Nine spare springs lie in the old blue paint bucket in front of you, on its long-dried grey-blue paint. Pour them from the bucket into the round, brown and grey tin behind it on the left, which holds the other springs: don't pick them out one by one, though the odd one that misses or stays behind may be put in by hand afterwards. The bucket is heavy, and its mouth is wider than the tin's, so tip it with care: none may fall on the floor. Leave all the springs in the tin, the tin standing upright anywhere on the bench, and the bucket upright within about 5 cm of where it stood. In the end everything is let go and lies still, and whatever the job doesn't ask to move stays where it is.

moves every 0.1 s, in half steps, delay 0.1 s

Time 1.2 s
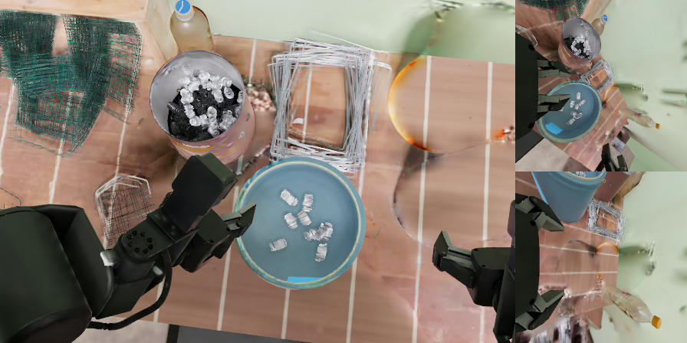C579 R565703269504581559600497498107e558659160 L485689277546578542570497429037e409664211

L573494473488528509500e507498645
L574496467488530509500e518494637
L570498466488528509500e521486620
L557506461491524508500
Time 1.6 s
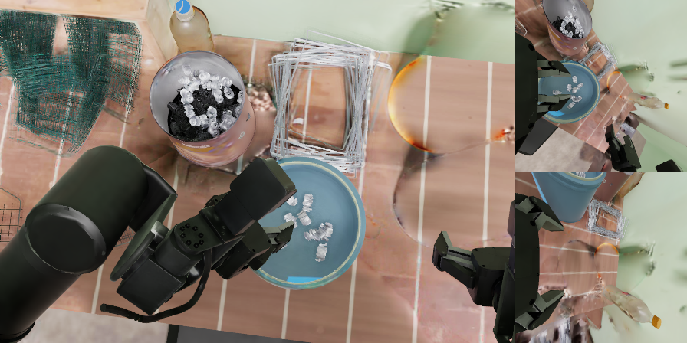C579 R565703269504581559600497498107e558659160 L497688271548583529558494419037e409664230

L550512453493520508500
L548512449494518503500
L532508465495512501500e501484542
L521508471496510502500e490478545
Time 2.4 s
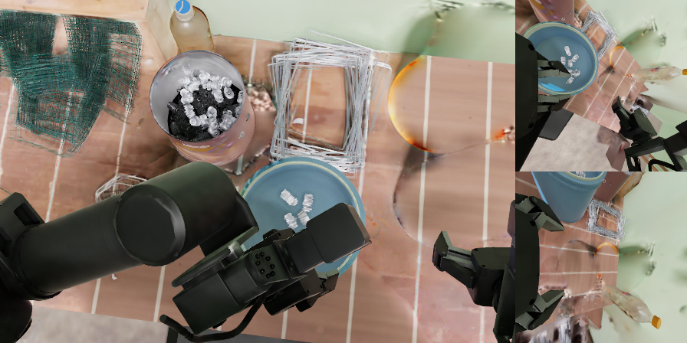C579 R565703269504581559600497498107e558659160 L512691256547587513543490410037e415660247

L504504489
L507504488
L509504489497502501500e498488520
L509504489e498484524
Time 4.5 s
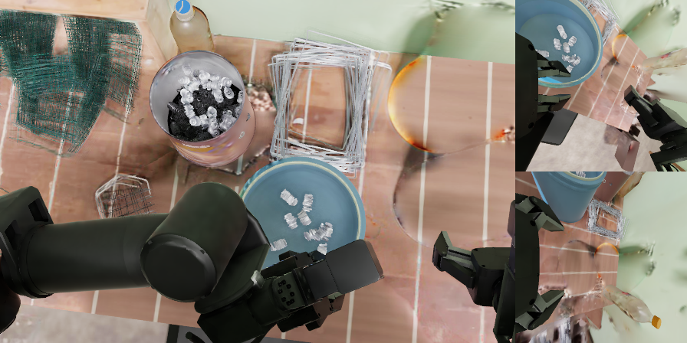C579 R565703269504581559600497498107e558659160 L513705252545588515536497407037e413658250

L497518498502502501500
L497516501
L498514499502502501500
L498514499
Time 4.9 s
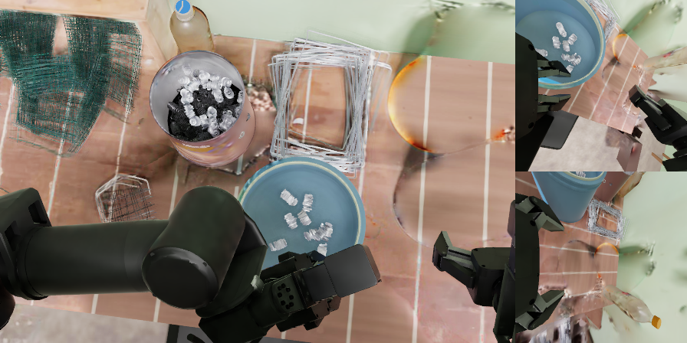C579 R565703269504581559600497498107e558659160 L513708252545588516535499406037e412658250

L498516496502502501500
L498514499
L498508496
hold
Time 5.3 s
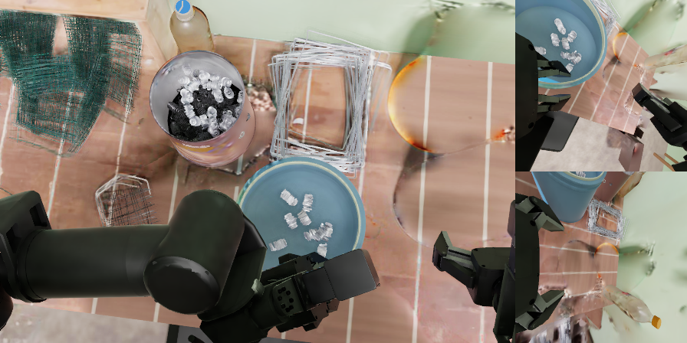C579 R565703269504581559600497498107e558659160 L513710252545588516534500406037e412658250

hold
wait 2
L500502500502500501463
L500500500502500501463
L502500497497500501475
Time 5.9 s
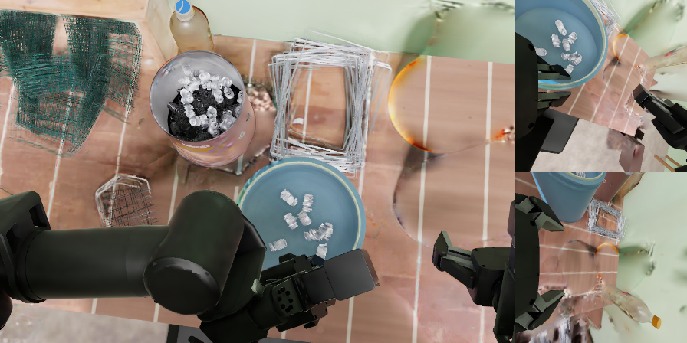C579 R565703269504581559600497498107e558659160 L513710253544588518535502406015e412658250

L500502493497500501486
L500502493497502501486
L501502494497502501486
L500488496493500500490
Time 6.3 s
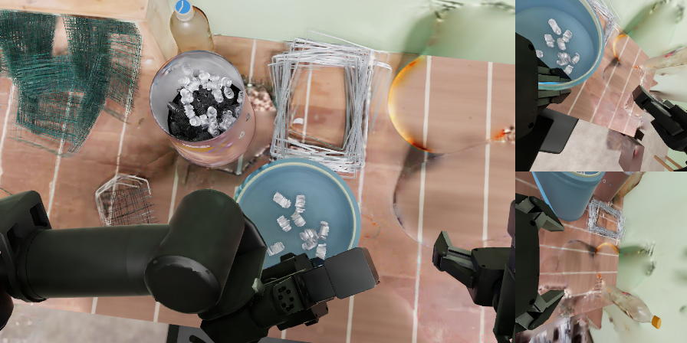C579 R565703269504581559600497498107e558659160 L513710253544588517535501406015e412658250

L500474500486498501490
L503462511485496498490
L508454526489494496490
L506454529489494496490
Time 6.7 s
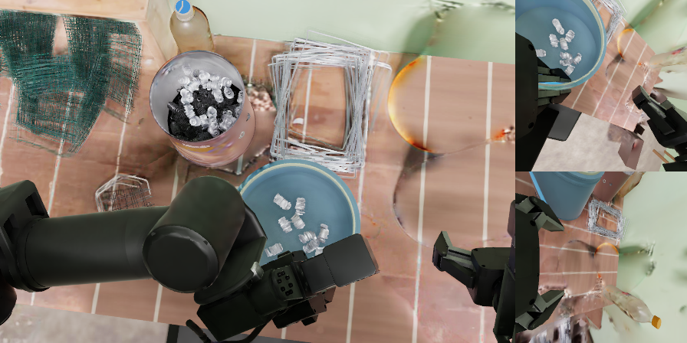C579 R565703269504581559600497498107e558659160 L512705252543590507536490407014e413656253

L507452532488492493490
L505452535488492493490
L503452539487490495490
L504450541488490493490
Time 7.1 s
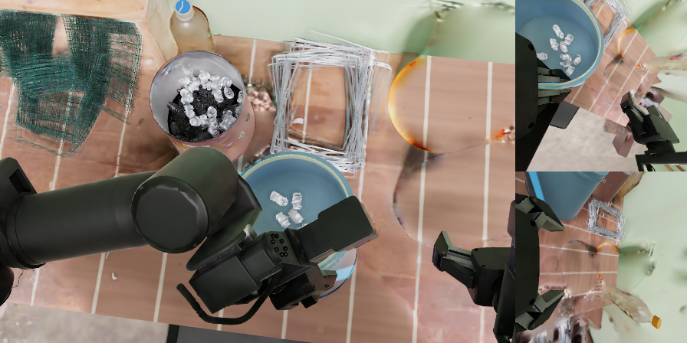C579 R565703269504581559600497498107e558659160 L512697255545589497539478411013e412653257

L504448546489488491490
L502450549489484491490
L498452552491482492490e480472519
L497454554493480492490
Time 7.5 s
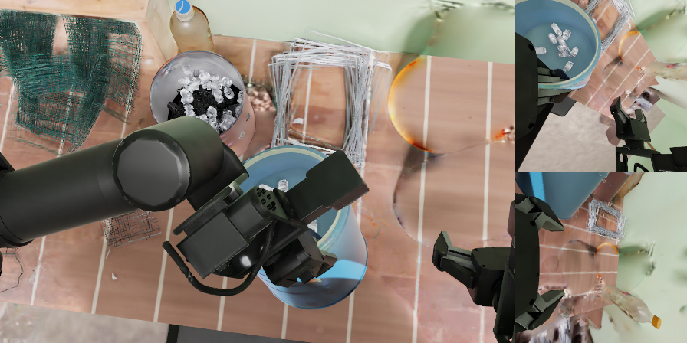C579 R565703269504581559600497498107e558659160 L511691260548587491545467417013e410650259

L498456552494478490490
L497458549493478489490
L495460548493476489490
L495460548493476489490
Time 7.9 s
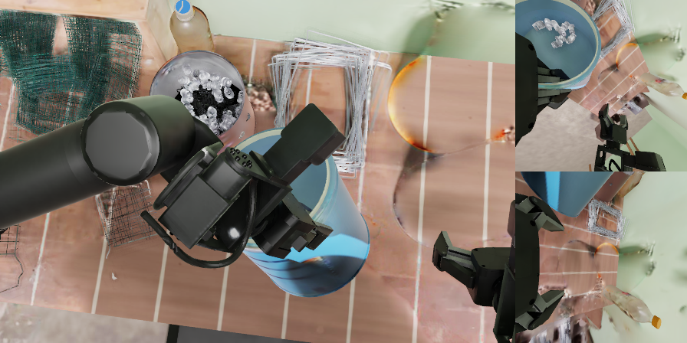C579 R565703269504581559600497498107e558659160 L509685268554584492554459427013e405646260

L495458548493476489490
L498456547494476487490
L499458550495474488490
L500454553495474485490
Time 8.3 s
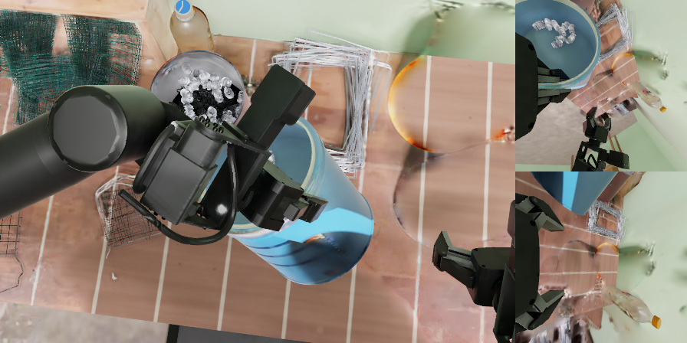C579 R565703269504581559600497498107e558659160 L508679277560580497563450441012e400644257

L502452552495474485490
L505448556495472485490
L506448559496472484490
L510442563495472481490
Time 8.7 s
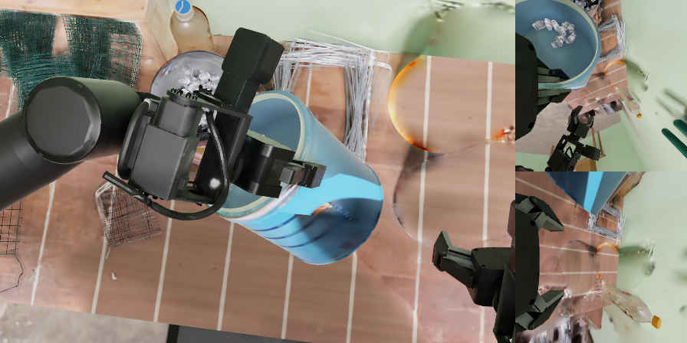C579 R565703269504581559600497498107e558659160 L508673286567574504568441457012e397644255

L512440567495470481490
L515438573496468479490
L519436575497466477490
L521434576495466476490
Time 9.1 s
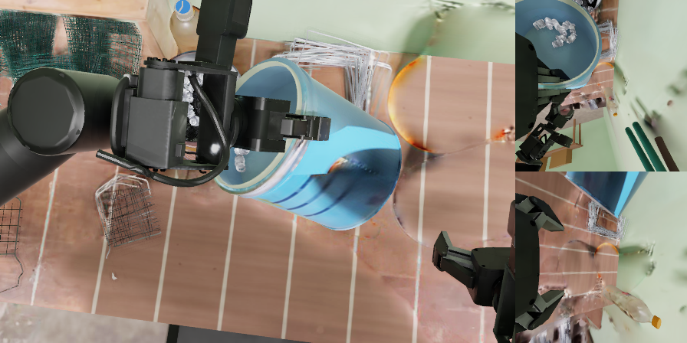C579 R565703269504581559600497498107e558659160 L510665299573567515568431476012e398646254

L522434577496466475490
L524434578498466476490e542534499
L525432577500466477490e550536501
L520440562500472479490
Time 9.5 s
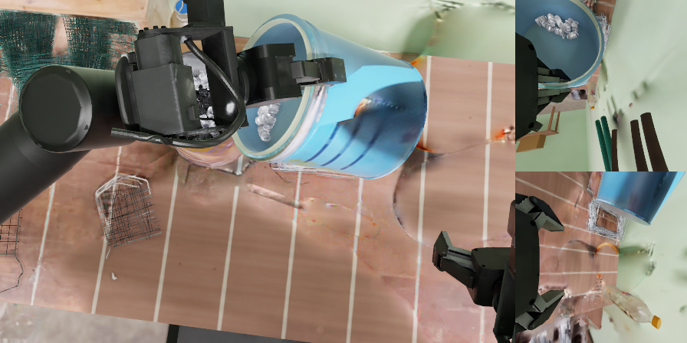C579 R565703269504581559600497498107e558659160 L514657313576558530562421495012e404651253

L513452542502482485490
L508462530503488490490
L505464528505490491490
L504462525505492491490
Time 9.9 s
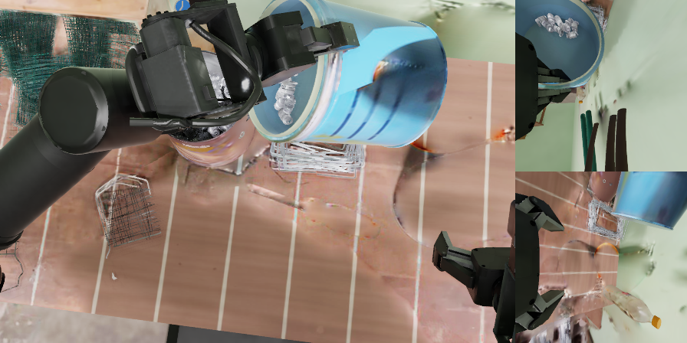C579 R565703269504581559600497498107e558659160 L516654318576554537557418502012e408654253

L505462524505492491490
L505462524505492491490
L503464523505494491490
L501464522504494493490
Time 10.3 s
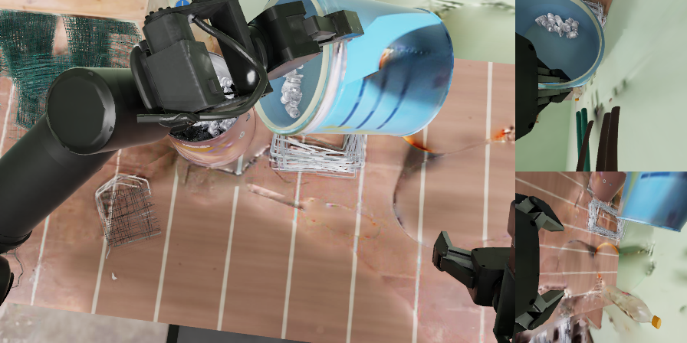C579 R565703269504581559600497498107e558659160 L517653320576552539555417504012e410655254

L501462522504494493490
L502462517506496494490
L499466513506496494490
L500468512507498495490
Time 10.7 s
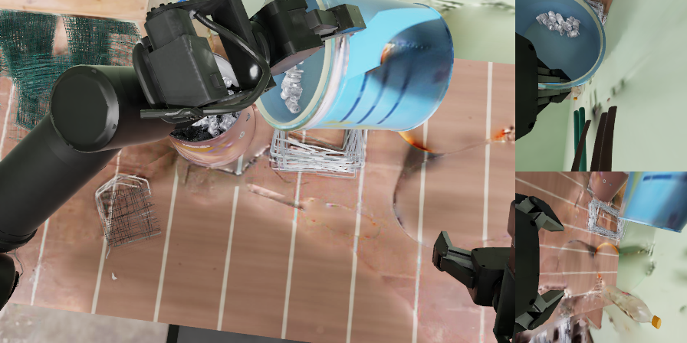C579 R565703269504581559600497498107e558659160 L518652321575552540555416506012e411655254

L498468511507498495490
L499468509506498494490
L500472507505498496490
L501484505
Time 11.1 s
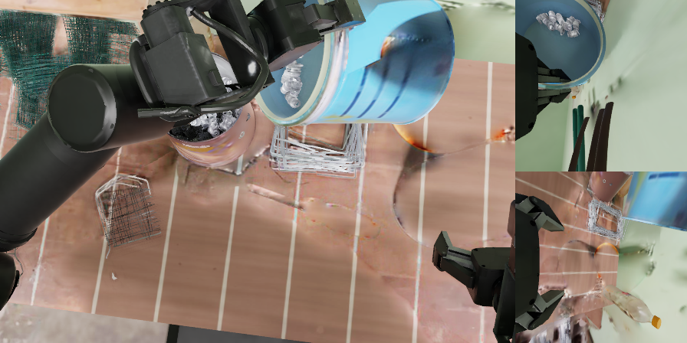C579 R565703269504581559600497498107e558659160 L517650322576550541553416505013e411655254

L501492503
hold
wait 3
R495500504e500500500
R480502514504496505500e501502503
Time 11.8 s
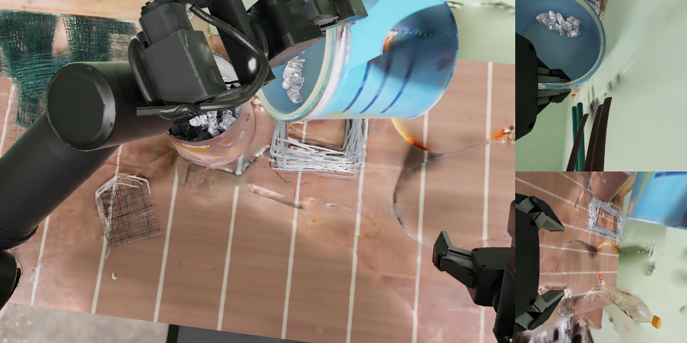C579 R565703269504581559600497498107e558659160 L518648323576549542553415504013e412655254

R459506527507490511500e501504505
R438510536509486517500e504506509
R420508546513484521500e504508514
R406504552517484526500e503510515
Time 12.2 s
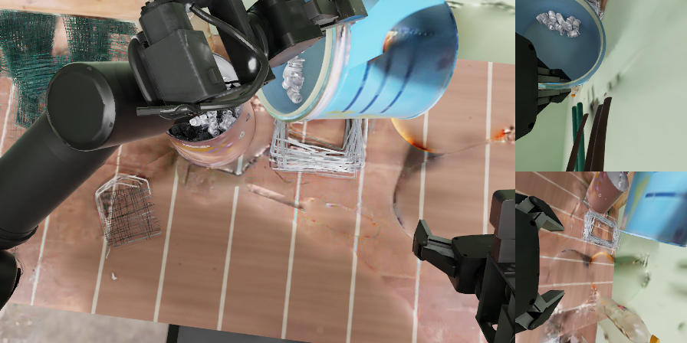C579 R555704275492577564600506505107e559660162 L518648323576549542553415504013e412655254

R391502553519482532500e505510519
R384498553520482534500e505512524
R381490551520482537500e506514526
R379484546520484541500e506514529
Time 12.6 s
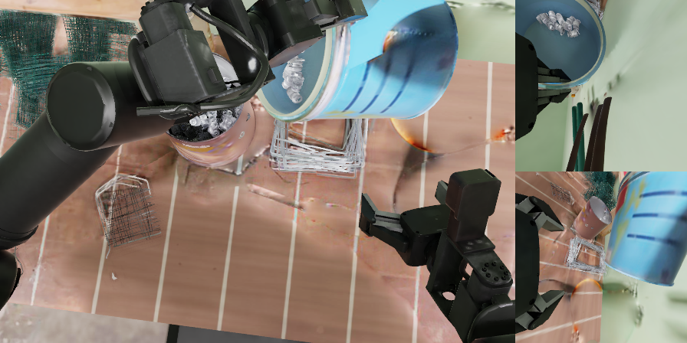C579 R533703286467562571594527520107e560662166 L518648323576549542553415504013e412655254

R385480540519488543500e508514530
R397478535517490542500e508514530
R409476531516494544500e507514532
R426478529515498543500e507512532
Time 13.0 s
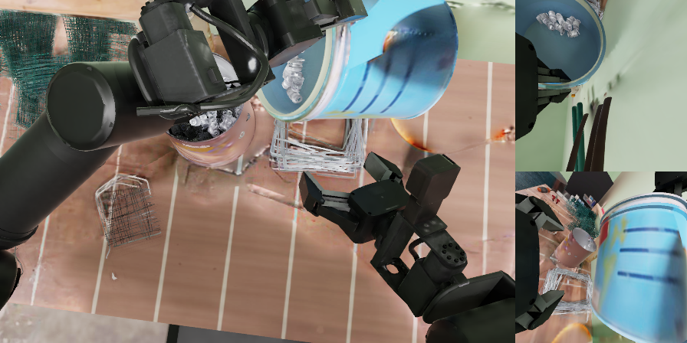C579 R508696296444533576577554534107e561665172 L518648323576549542553415504013e412655254

R442486524512502539500e507512532
R459492523509506537500e507510532
R475502520506508534500e508510530
R491512520505512531500e508508530
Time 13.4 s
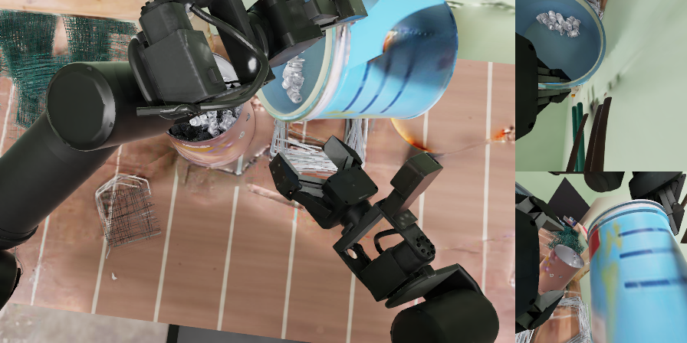C579 R500693300441512580562570535107e562667177 L518648323576549542553415504013e412655254

R505520519503514527500e506508529
R514528515500516521500e507506527
R523530516500516516500e507506525
R528534511500516512500e506504522
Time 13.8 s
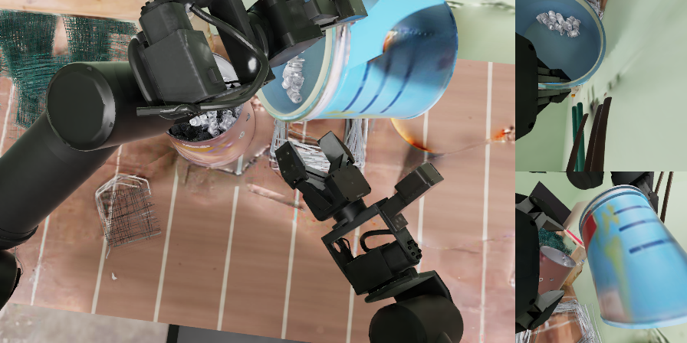C579 R503697305451499587551581530107e564668183 L518648323576549542553415504013e412655254

R532534509499516509500e505504519
R529534505499514506500e506502517
R525528505498510503500e504502514
R518520501499508502500e504502509
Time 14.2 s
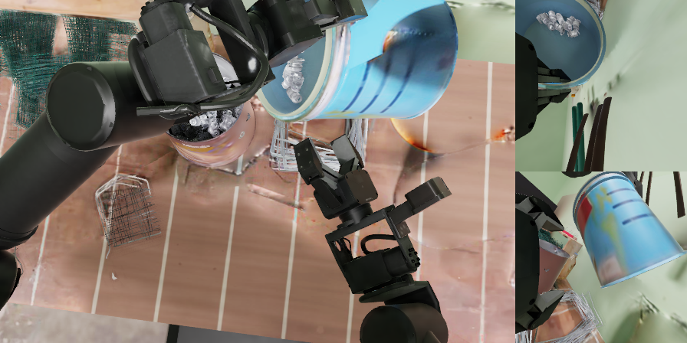C579 R509702306460497592550583524107e565669186 L518648323576549542553415504013e412655254

R512510503e503500506
R503506499e501500503
hold
hold
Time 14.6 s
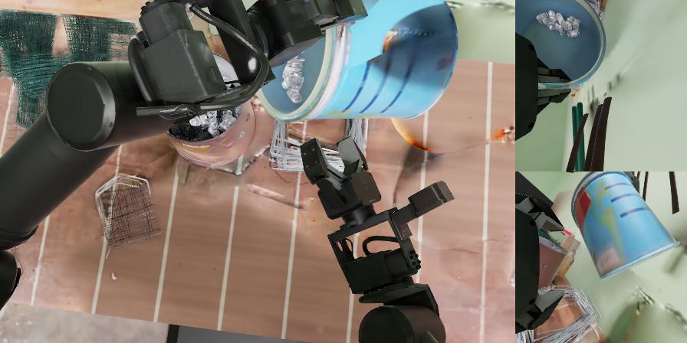C579 R511704307463497593550584523107e565669187 L518648323576549542553415504013e412655254

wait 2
R494502510500502500460
R486502520500502500460
R482496527502502501460
R482496527502502501460
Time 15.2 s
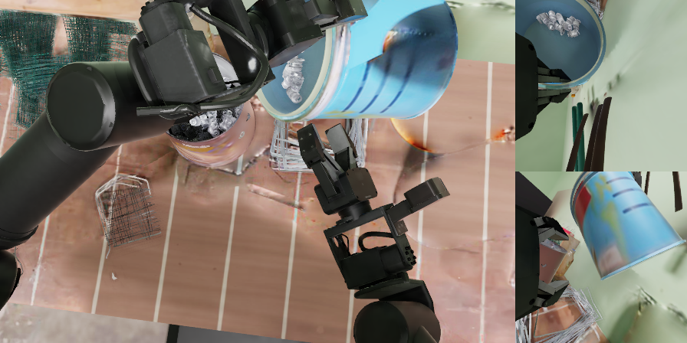C579 R510704309464497593550584522067e563670190 L518648323576549542553415504013e412655254

R481498526502502501460e499506538
R481498526502502501460e501504542 L499500502
R480498523503500499460
R482496524502502501473
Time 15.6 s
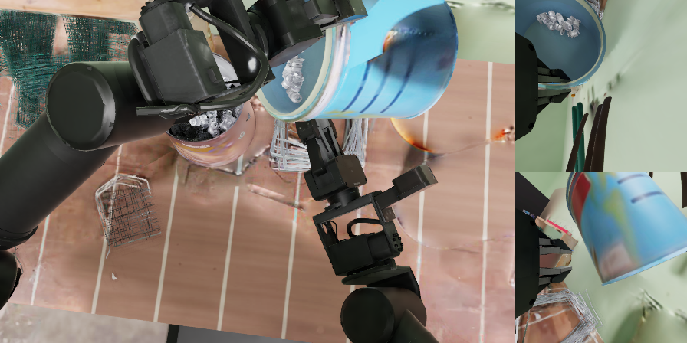C579 R506704314465496594550584522012e561671196 L518648323576549542553415504013e412655255

R482496524502502501489
R482496527503502499500e491502539
R482496527503502499500e494500543
R478496526503502499500
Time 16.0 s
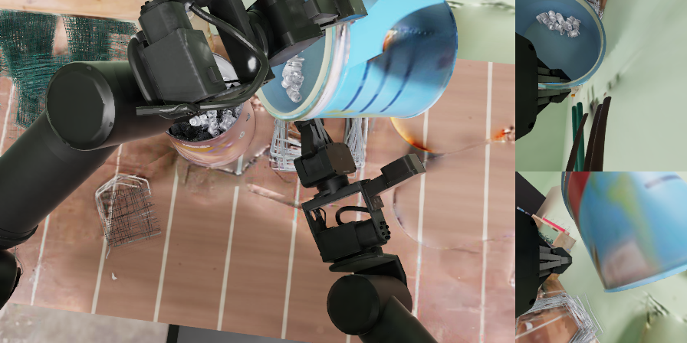C579 R503704319467495594550583523000e558671201 L518648323576549542553415504013e412655255

R481498526
R482498524502502501500 L499500502
R501492519506502497500e509498533 L493504500500500496490
R518488513509500492500e527496529 L488504500501500491490
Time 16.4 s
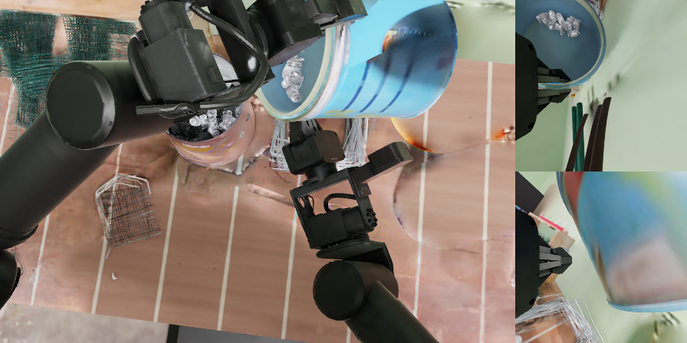C579 R501703323469492595550583523000e556671207 L517648323577548542552414504013e411655254

R524490511511498485500 L485510498500500493490
R524490511510500487500 L486510496500500493490
R524494511511500485500 L484508495501500491490
R526498510512500484500 L480506495500500488490
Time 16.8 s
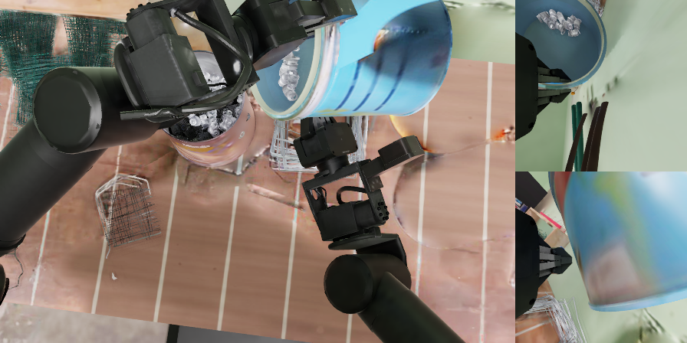C579 R506702325467489594558576529000e560670211 L514649323579543543546411503013e408655250

R528500511512500484500e516494528 L481506494500502488490
R522500510510500487500e515494527 L484506495501500491490
R511500509511498485500 L481508496499500490490
R508502507510498483500 L475508495499500486490
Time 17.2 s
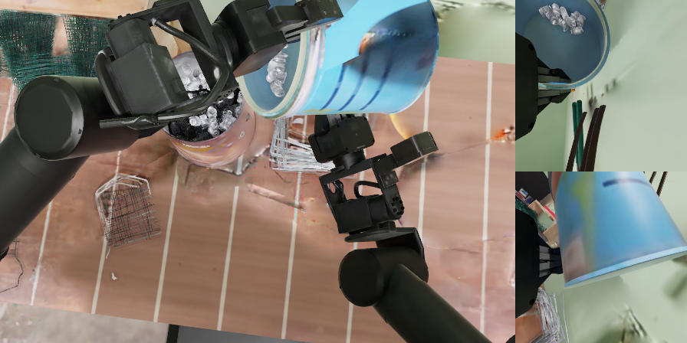C579 R510702327466486593565568534000e562670214 L511649323582537543540408503014e404655247

R511504509511498481500 L471510495500500484490
R508502507507500488500 L479510497499500490490
R503502506504500489500 L480510498499500490490
R500498504507498488500 L477510496499500486490
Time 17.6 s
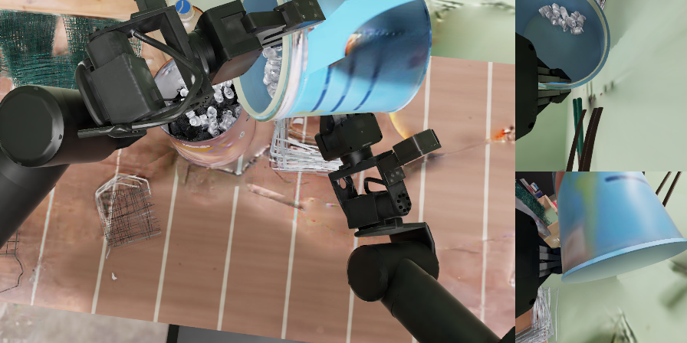C579 R512703328464484592572558539000e562669218 L506650323586528543531405501014e399654241

R504500505507498483500e512492523 L470514496500500484490
R504502505506498485500e514492524 L472514496499500486490
R500498504506496485500 L472514496499500486490
R501498503506498485500 L472514496497500485490
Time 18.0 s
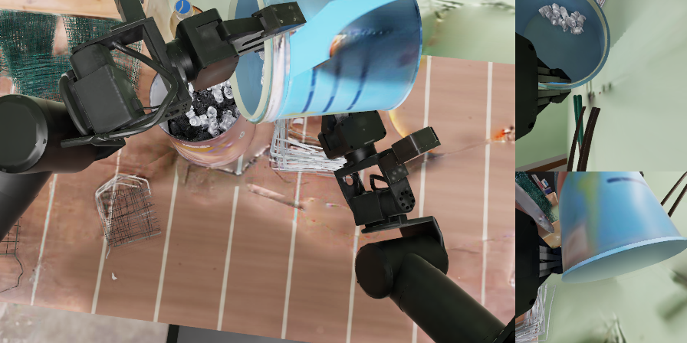C579 R513703329460484591577548542000e564668221 L501652322588518543520402500014e396654236

R502498504506500485500 L471514495497500485490
R504498505504500486500 L472516493497500485490
R504496505503498490500 L478512494498500487490
R502494504504498489500 L480512495498500487490
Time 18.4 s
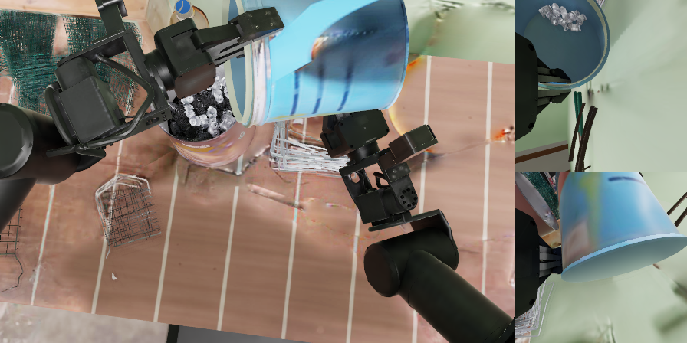C579 R513704329458486590581540544000e566667222 L496654322590509543510401500014e394653232

R498492503505500487500 L475514495499500486490
R499492502504500486500 L472516496500500484490
R499492502504498486500 L472514496500500484490
R499492502503498490500 L477512496498500487490
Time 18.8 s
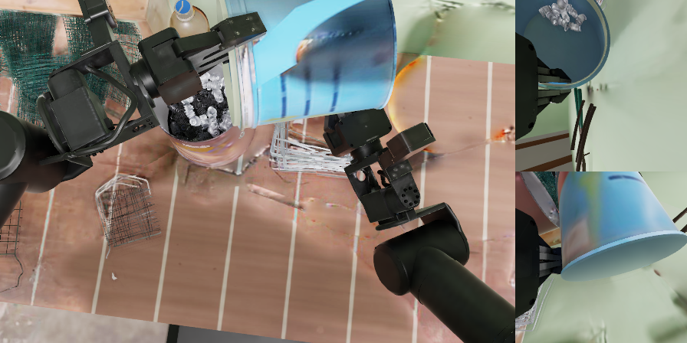C579 R513704329457488590584531544000e568667223 L491655322590500543501400499014e393653230

R498490503503500490500 L477512496498500487490
R496486502503500488500 L473510494499502486490e504506486
R496484502502498485500e537486512 L471510495498502483490
R497484501503498488500e530486512 L477510496497500485490
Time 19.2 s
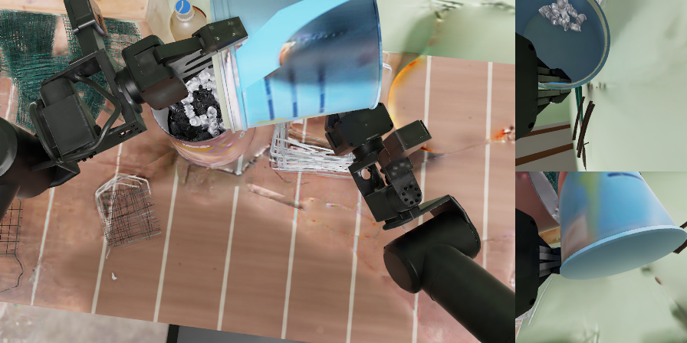C579 R514703330456493590587522544000e573665224 L485657321590490543490400498014e393653228

R495484501504498489500 L477510496499500486490
R493482500504498486500 L475510495500500484490
R493480500504498486500 L472510496498500483490
R493476500504498486500 L472510496498500483490
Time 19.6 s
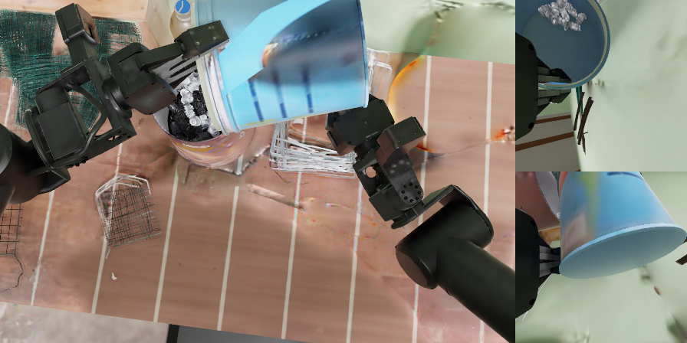C579 R513701330455496589588512545000e579662225 L480658321588481543480402497014e393654227

R493476500504500486500 L472512496498500483490
R495476501503500488500 L475510495497500485490
R493474500503498488500 L475510495497500485490
R492470502504498486500 L472510496498500483490
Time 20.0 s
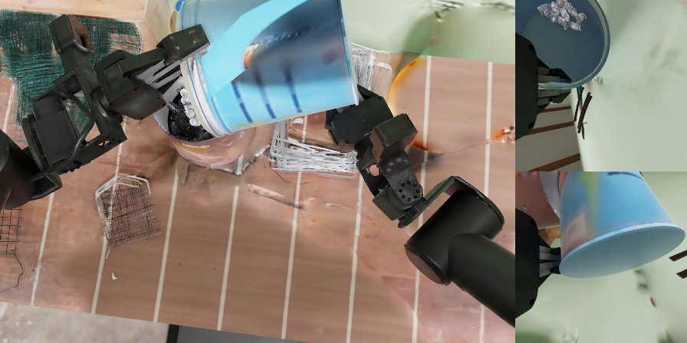C579 R513699329455501589589503545000e584660226 L476660320586473543471404497014e394654227

R492470502504498489500 L477508496498500483490
R490470501504498489500 L477508496500502484490
R488470500504500486500 L478510494498502483490
R490470501504500489500 L480508495497500485490
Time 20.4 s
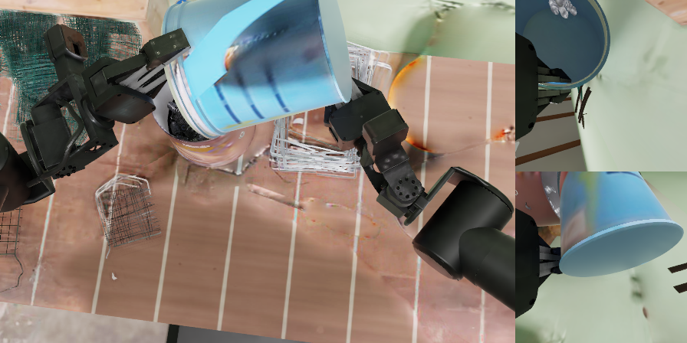C579 R512696329455505589589493545000e589657227 L470661320583463542461408496014e395655227

R488470500504498489500 L482508495499500486490
R488474500504498489500 L484510495499502486490
R488472500503498490500 L484510495498502487490
R488474500502498492500 L487508495497502489490
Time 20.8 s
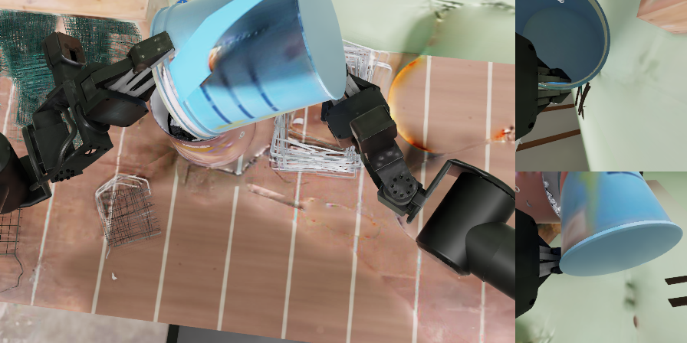C579 R511693329456509589588483545000e593654228 L466662320578454542452413495014e397656229

R488474500504498493500 L489508496497502489490
R490476501504498493500 L491510495497502489490
R491478499503498495500 L491510495499502490490
R489478498503500495500 L492508493498502492490
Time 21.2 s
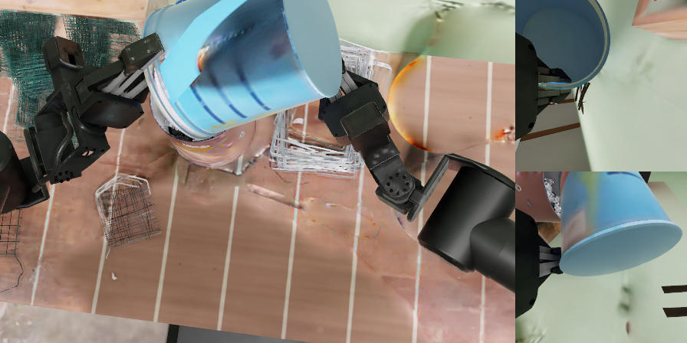C579 R510691329456511589587478545000e595652229 L463663320576450542447416495014e398657230

R488478500 L494506494498502492490
R488478500504498498500 L494506494498502492490
R491482499 L498506496497502494490
R491482499502498497500 L497508494497502494490
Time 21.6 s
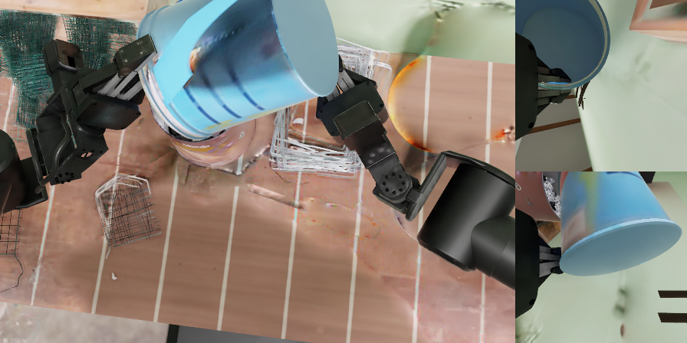C579 R510689329457512589586475545000e596651230 L461663320573446542443418494015e399657231

R489482498503498495500 L495508493497502494490
R488478500503498495500 L494508494497502494490
R490480501 L496508495498502492490
R490478501504500498500 L496508495498502492490
